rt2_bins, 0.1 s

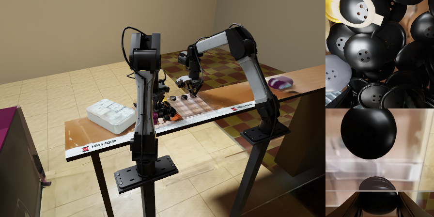R 404 -144 31, -1 -1 -100, 100 0 -1, 35. L 348 115 38, -1 0 -100, -88 -48 0, 49. Camera -449 403 578, 77 -33 -55, -39 -92 0

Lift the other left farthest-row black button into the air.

0 128 128 128 128 128 128 130 128 128 128 128 128 128 183
